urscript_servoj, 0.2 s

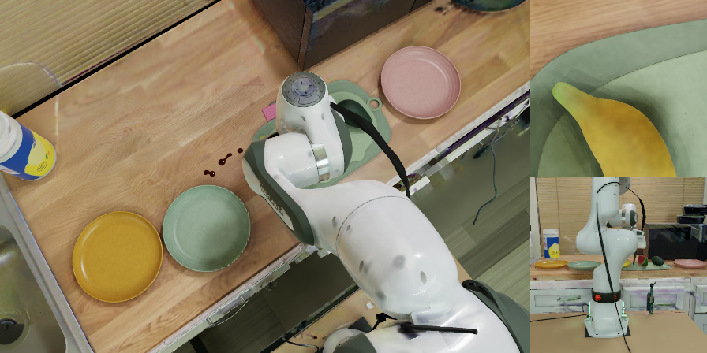R joints -24 -3 6 -139 -1 137 39, 456 -147 28, 0 0 -100, -17 -99 0, 51. Camera 244 83 991, 21 -15 -97, -57 -82 0
servoj([-0.4134, -0.0492, 0.1003, -2.4190, -0.0189, 2.3842, 0.6736])
rq_move(112)

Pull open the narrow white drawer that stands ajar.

servoj([-0.4132, -0.0523, 0.1006, -2.4210, -0.0149, 2.3825, 0.6735])
rq_move(111)
